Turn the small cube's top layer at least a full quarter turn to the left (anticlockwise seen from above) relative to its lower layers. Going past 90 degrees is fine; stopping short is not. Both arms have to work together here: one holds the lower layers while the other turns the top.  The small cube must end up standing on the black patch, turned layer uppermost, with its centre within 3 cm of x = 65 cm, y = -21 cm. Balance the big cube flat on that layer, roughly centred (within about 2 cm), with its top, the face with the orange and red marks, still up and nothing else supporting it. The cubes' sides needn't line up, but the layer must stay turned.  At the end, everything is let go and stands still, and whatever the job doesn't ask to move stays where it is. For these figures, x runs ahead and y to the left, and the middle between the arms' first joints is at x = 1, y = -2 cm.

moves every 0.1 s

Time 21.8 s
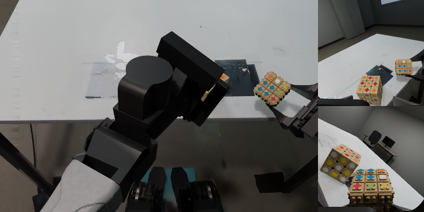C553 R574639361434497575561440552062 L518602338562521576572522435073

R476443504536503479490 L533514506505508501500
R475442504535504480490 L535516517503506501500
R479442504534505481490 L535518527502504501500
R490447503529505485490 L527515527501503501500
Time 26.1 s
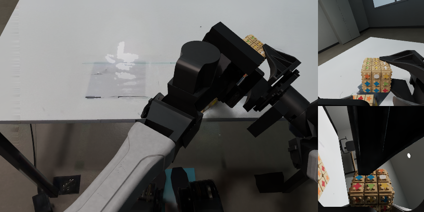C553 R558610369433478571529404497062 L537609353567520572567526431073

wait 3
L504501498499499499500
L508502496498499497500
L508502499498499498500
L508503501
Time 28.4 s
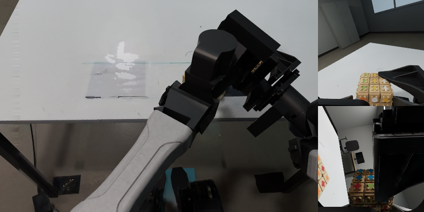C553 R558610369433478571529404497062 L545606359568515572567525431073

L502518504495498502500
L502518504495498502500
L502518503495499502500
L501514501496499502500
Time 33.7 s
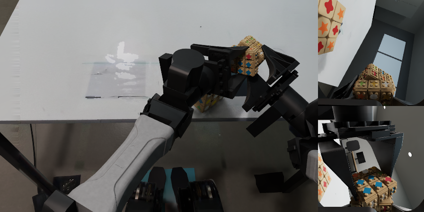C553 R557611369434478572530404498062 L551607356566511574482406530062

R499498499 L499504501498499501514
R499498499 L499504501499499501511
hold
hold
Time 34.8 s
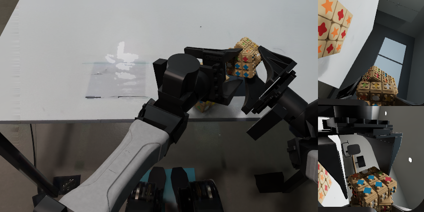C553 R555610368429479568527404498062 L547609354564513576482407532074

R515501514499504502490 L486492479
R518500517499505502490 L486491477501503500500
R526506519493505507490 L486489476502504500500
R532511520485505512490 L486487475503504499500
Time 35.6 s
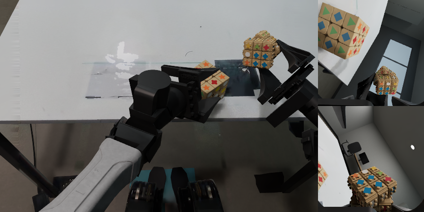C553 R565611372434477572541409509062 L535613346564520575485408537070

R522542519467498521490 L487492508514510500500
R519542518466498521490 L490497510514511501500
R514540517466497520490 L493506513513512502495
R511539516467497520490 L494514515511512502495
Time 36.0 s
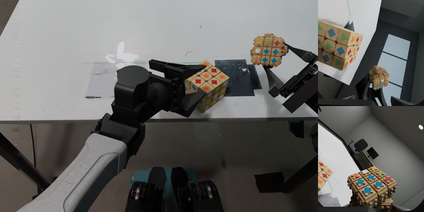C553 R571618376436484575557424532062 L527616349568515572489406531062

R507539514466497521490 L493514517511511502493
R504539513466498521490 L493506517512511502500
R500539512465498521490 L493498517514511501495
R497538512465498521490 L493495518516512501500
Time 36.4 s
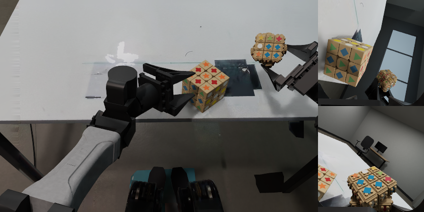C553 R571622378436490577568445549062 L522624355572516567494405530057

R495537511465498521490 L492498518515511501495
R492537510465498521490 L492502518514511501500
R490539508465498521490 L492506518512510502495
R489539507465498521490 L492507518512510502500
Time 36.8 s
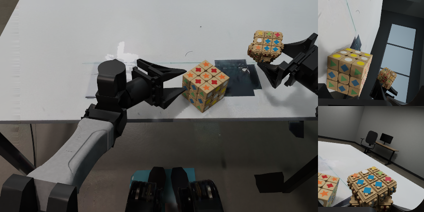C553 R569626380437496577574470560062 L517628361576513563497403524051

R488542506467500520490 L492507519512510502495
R486544505469502519490 L492508519512510502500
R484553503476511515490 L491510519511510502500
R484559503482519511490 L491512518510510503500
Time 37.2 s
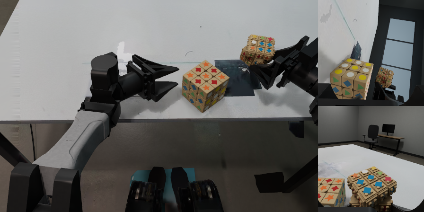C553 R564634380439502579579493561062 L512631367580510559500401517045

R488564502487526507490 L491514517509510503495
R494557501490528505490 L492515516508510503495
R503532504496524503490 L495513511507509502500
R510515507501519502490 L498515509506508502500
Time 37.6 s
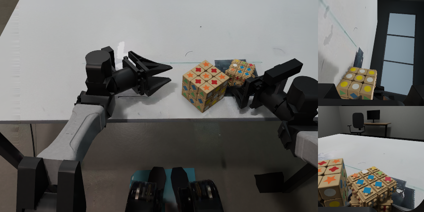C553 R557652378454510588589502546062 L508635373583509555503401512039

R512508507503514501490 L501515508505507502500
R511514505501510501490 L502515509505507502500
R507517502499507501490 L502511506505505501500
R504522501497505502490 L504510504504504501500
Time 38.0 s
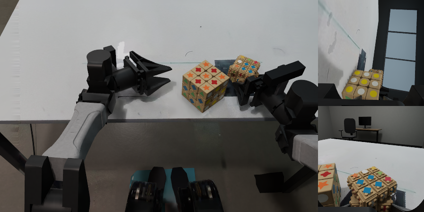C553 R559650380462505592592499538062 L508639375584510553505401510039

R503526500495504502490 L506509502503504500500
R501530500494503502490 L509509502504503500500
R500534499494502501490 L510510502504503500500
R500536499493502501490 L511510502504503500500
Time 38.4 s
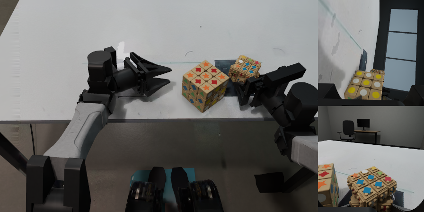C553 R560651380463503593593499537062 L508640376585510552505401510039

R499536498493502501490 L511511503504502500500
R499532499493502501490 L510509503504502500500
R499527499494502501490 L510505503505502500500
R500524499494502501490 L509502503505502500500
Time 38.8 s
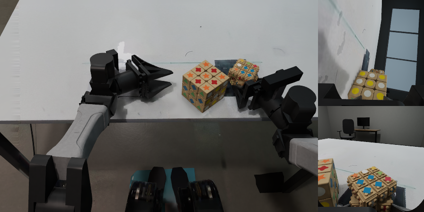C553 R560654380463504593593499537062 L509643376585511552506401512039

R500523499494502501490 L507501504506502500500
R501524499494502501490 L506501504506502500500
R500525499494502501490 L506502503505502500500
R500523498494501501490 L506502502504502500500
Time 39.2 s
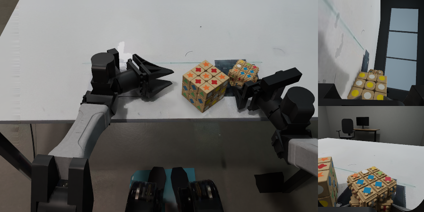C553 R560657380464505593593500536062 L510643377585510552506401510039

R500518498495501501490 L504500500503502500500
R500509499497500501490 L503497500503501500500
R500505499 L501495499
R500505499 L499495499
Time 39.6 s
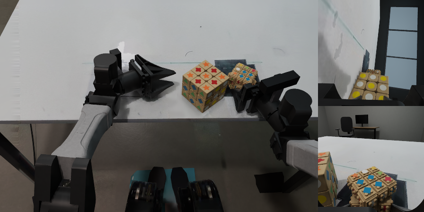C553 R560659379464506593593502536062 L511644377585509551506400508039

R500505499 L499496499
R500504499 L499497499
R500504499 L499498499
R500504499 L499498499
R500504499 L499498499
R500504499 L499498499
R500504499
R500504499
R501504499
R501504499
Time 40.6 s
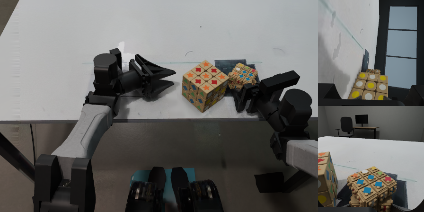C553 R560659379464506593593502535062 L511644377586509551506400507039

R501504500
R500504500 L500497500
R500504499 L500496500
R500504499 L500496500
R501504500 L500496500
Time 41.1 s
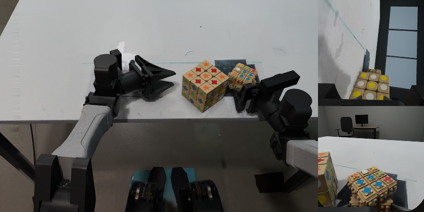C553 R560659379464506593593502535062 L511644376586509551506400508039

R500504500498500500514 L500496500
R500503500499500500513 L500496500
R500503499499500500513 L500496500
L500496500
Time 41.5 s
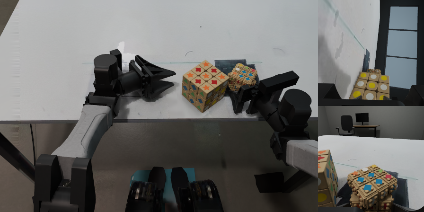C553 R559660379464508593593503536075 L511644376586509551506400508039

L500496500
L500496500
L500496500
R503498492 L500497500
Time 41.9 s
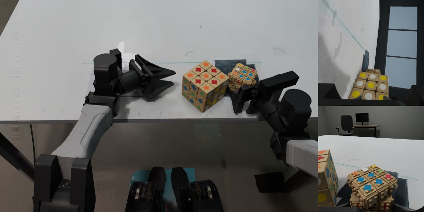C553 R559660379464508593593502536075 L511644376586509551506400507039

R506497484
R508496477
R511495472
R510492471498501502500
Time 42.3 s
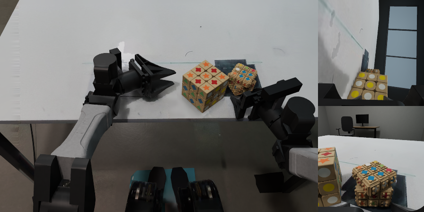C553 R560660374464507593593501536074 L511643376586509551506400507039

R509489472498502504500
R502485477499505511500
R497480481499507518500
R491475486500510523492
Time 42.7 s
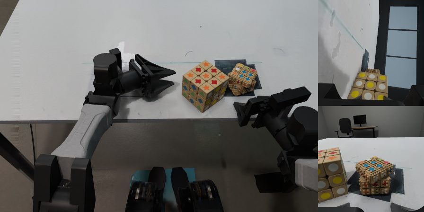C553 R561659367467506594594510532071 L511643376586509551506400507039

R488472488500512526492
R483469488501512528495
R480466488502511529500
R480465488503511530494
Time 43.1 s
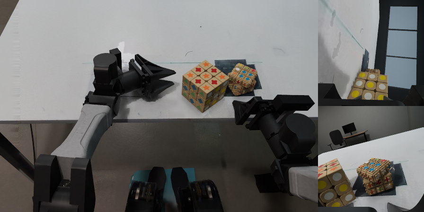C553 R556656364479503598593532518061 L511643376586509551506400507039

R482461489504511530500
R482460488505512530495
R483458488506512530500
R486457489507513530500
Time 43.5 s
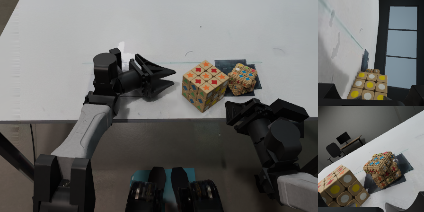C553 R547654360489504599583555507055 L511643376586509551506400507039

R491455491509514530500
R496455493510515530496
R498455493510516530500
R498454493511516530495
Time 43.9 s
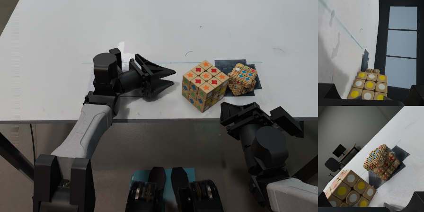C553 R543653358502505600568573495049 L511643376586509551506400507039

R497454492511516531500
R497456492511515531500
R498458491511515531500
R498461491510515531495
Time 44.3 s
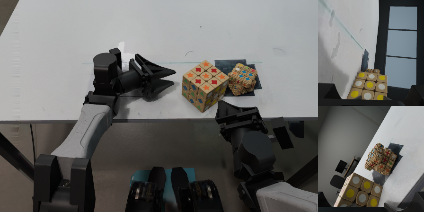C553 R538649357514504599547588489048 L511643376586509551506400507039

R498464490509516531495
R499466490508515530495
R499466491507515530500
R501466493508515531500
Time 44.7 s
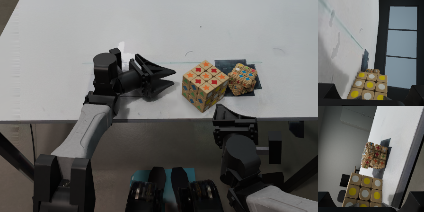C553 R535648354526510596523596484042 L511643376586509551506400507039

R501466495508516531500
R502467501509513526500
R503467505510510520500
R505469508510507515500
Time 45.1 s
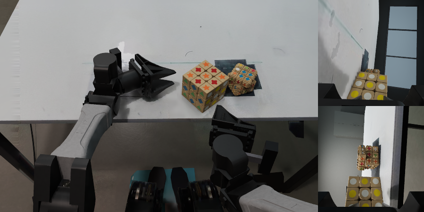C553 R535647354534515593503599483041 L511643376586509551506400507039

R503474509509505512500
R502479509508504510500
R501483510507504509500
R501485508506503507500
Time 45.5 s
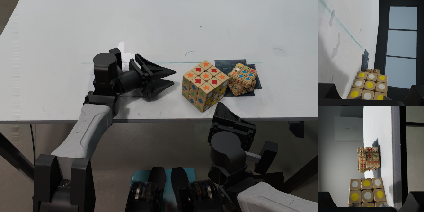C553 R535646356536515592496599485041 L511643376586509551506400507039

R501483507506503506500
R502479505507502505500
R501477505507502505500
R501477505507502504500
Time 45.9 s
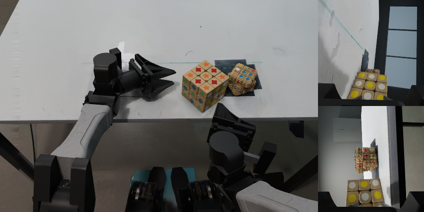C553 R535647356537516592495599485041 L511643376586509551506400507039

R501477505507502504500
R501479504506501503500
R501484502505501503500
R501488501504500502500
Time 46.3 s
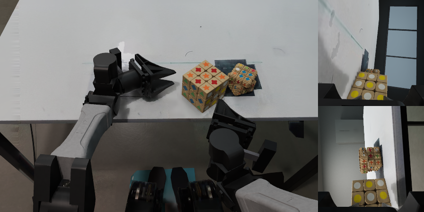C553 R535644357537514592493599488041 L511643376586509551506400507039

R501489501503500502500
R501491500503500501500
R501493500
R501494500
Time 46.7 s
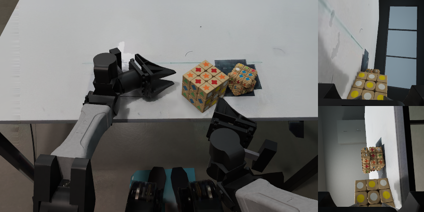C553 R535642358537512592492599490041 L511643376586509551506400507039

R501496500
R501497500
R500498499
R500498499
